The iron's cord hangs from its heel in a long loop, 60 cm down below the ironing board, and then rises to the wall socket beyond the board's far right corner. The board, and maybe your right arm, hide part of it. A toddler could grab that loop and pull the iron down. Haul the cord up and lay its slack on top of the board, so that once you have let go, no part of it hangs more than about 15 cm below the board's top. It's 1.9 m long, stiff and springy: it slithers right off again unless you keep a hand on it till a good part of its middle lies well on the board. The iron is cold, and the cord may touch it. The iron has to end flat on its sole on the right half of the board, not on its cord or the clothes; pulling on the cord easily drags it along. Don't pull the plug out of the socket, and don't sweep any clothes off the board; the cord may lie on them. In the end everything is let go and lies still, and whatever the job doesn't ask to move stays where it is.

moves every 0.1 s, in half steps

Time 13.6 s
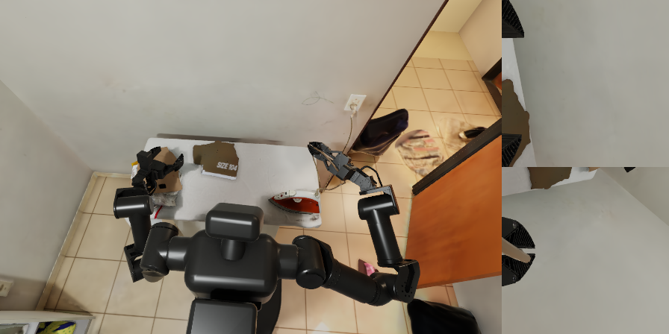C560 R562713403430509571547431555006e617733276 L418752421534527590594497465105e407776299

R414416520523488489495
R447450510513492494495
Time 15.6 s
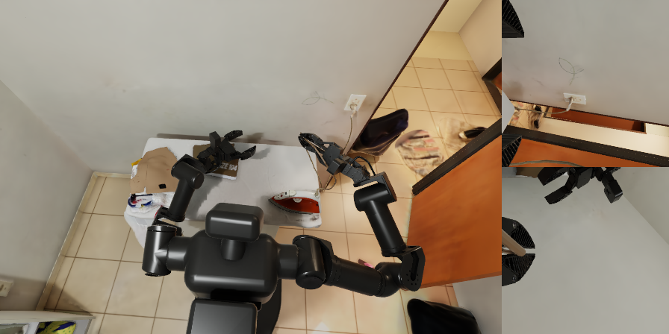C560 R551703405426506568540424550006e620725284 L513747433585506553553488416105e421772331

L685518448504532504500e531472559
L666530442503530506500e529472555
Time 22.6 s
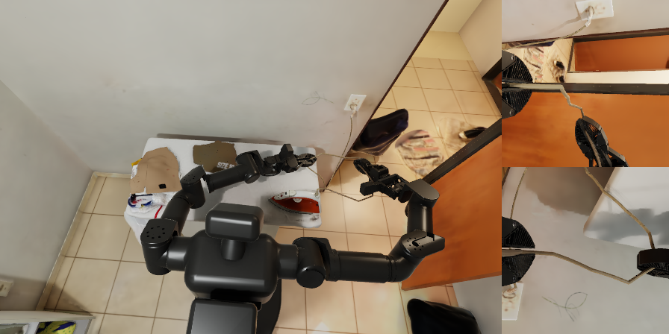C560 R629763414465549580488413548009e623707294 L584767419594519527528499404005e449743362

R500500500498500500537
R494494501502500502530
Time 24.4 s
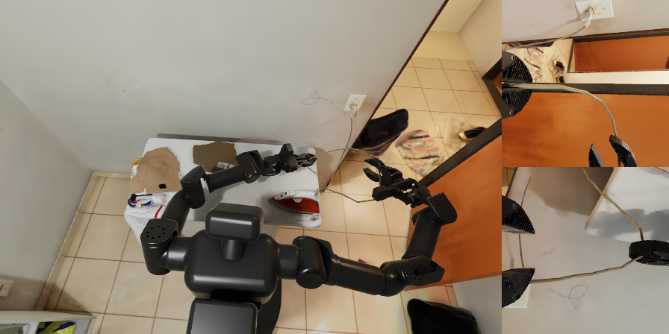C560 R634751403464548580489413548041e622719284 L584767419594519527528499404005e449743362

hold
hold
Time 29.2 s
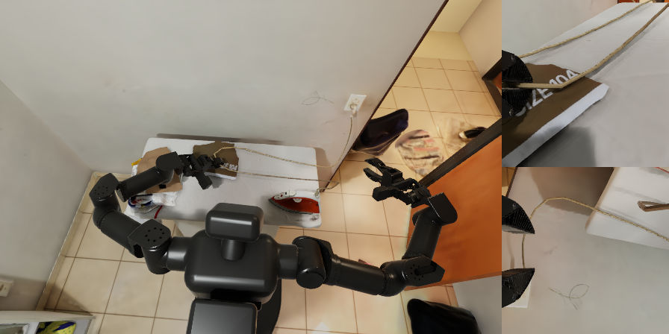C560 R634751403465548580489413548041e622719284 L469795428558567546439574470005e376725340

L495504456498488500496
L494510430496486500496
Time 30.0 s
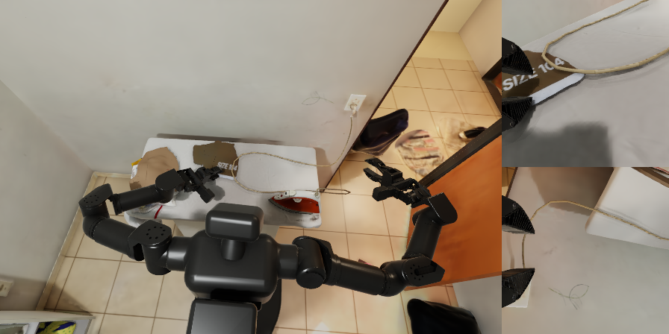C560 R634751403465548580489413548041e622719284 L467796415552567553443574463027e370725331

L503502494
L505502493
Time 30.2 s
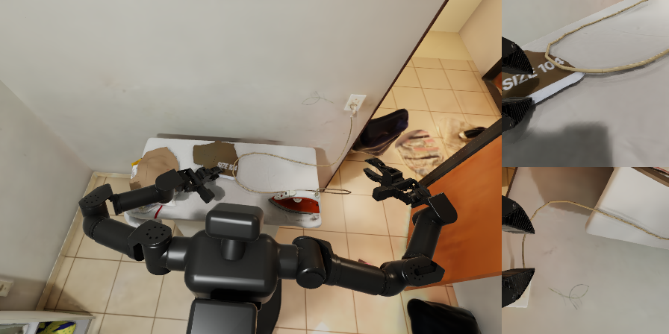C560 R634751403465548580489413548041e622719284 L467796414552567553443574463028e370725331

L504500496
hold
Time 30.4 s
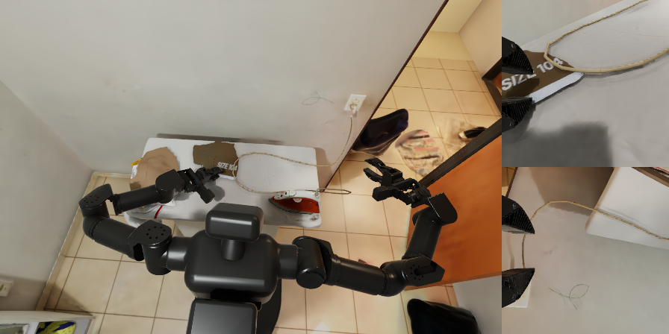C560 R634751403465548580489413548041e622719284 L467796414552567553443574463028e370725331

L491486489
L481470478
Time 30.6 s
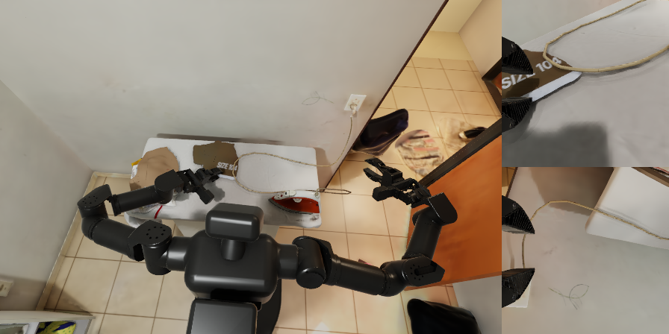C560 R634751403465548580489413548041e622719284 L466795412552567552443573462028e368723329

L469444473
L466428470
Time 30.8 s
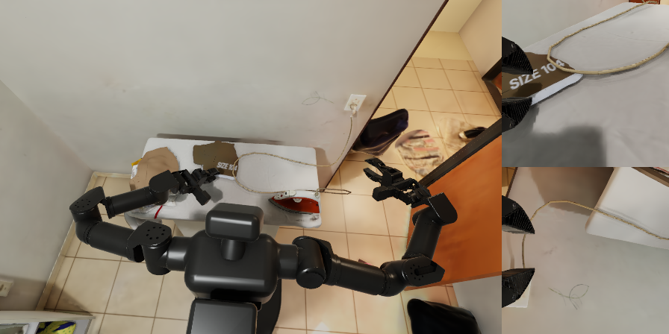C560 R634751403465548580489413548041e622719284 L463790409552568552443573462028e366720325

L464414472
L469406473
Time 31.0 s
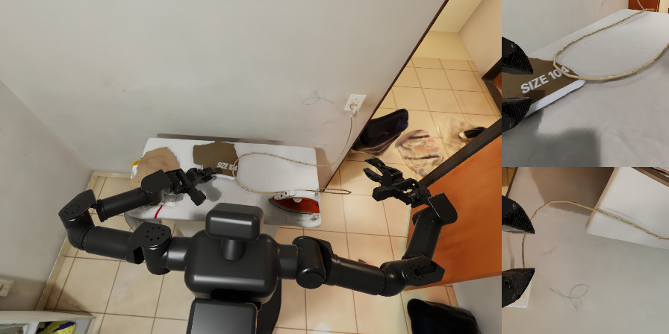C560 R634751403465548580489413548041e622719284 L459781405552568552443573462028e363715319

L473400479
L478398482
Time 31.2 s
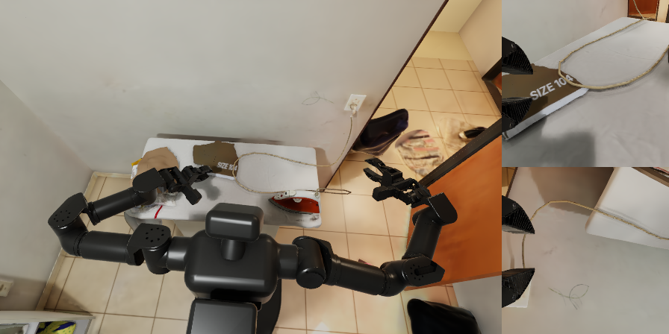C560 R634751403465548580489413548041e622719284 L457772402552568552443573461028e361711313

L487436493
L496474502
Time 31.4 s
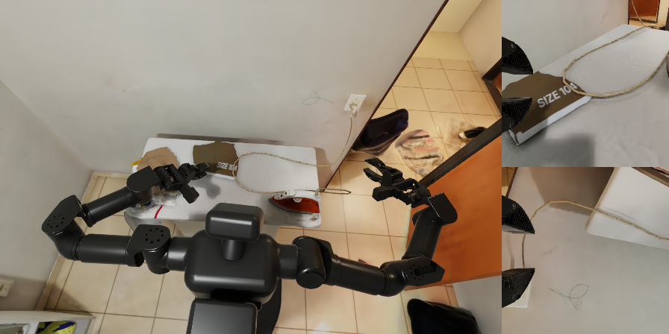C560 R634751403465548580489413548041e622719284 L456767402552567553443573462028e360709311

L500496500
hold
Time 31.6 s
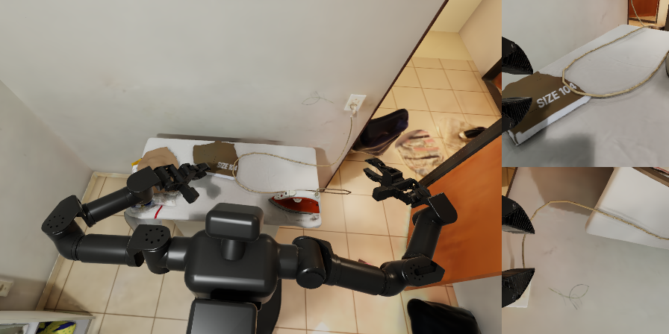C560 R634751403465548580489413548041e622719284 L456767402552567553443573463028e360709311

hold
hold
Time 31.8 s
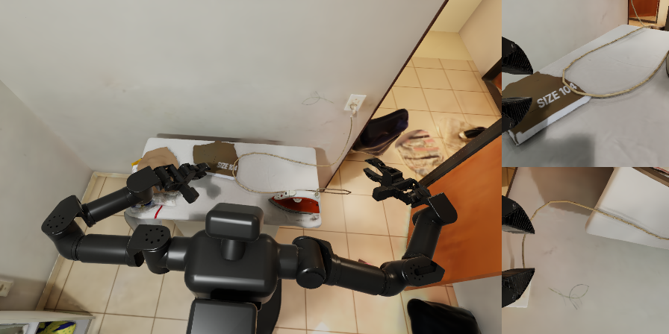C560 R634751403465548580489413548041e622719284 L456767402552567553443573463028e360709311

hold
hold
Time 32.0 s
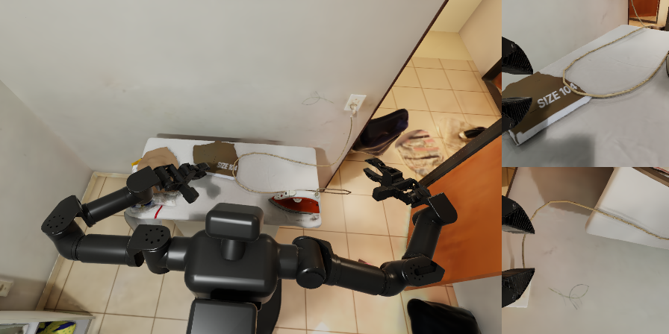C560 R634751403465548580489413548041e622719284 L456766402552567553443573463028e360709311

hold
hold
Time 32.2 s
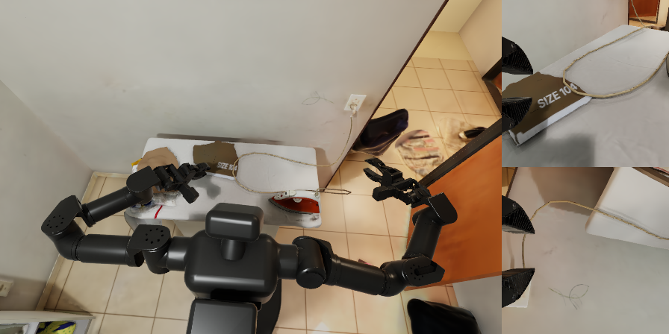C560 R634751403465548580489413548041e622719284 L455766402552567553443574463028e360709311

hold
hold
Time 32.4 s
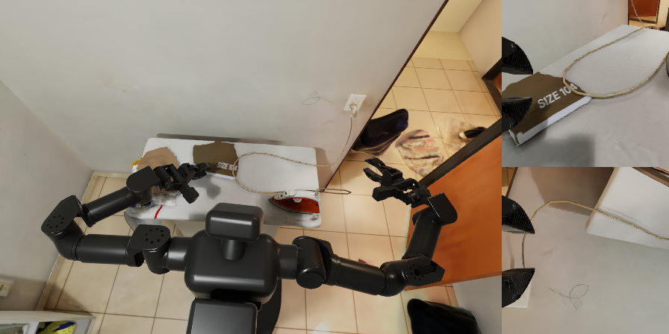C560 R634751403465548580489413548041e622719284 L455766402552567553443574463028e360709310

hold
hold
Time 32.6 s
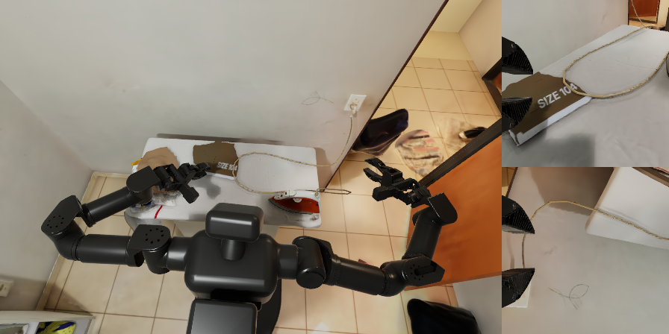C560 R634751403465548580489413548041e622719284 L455766402552567553443574463028e360709310

done
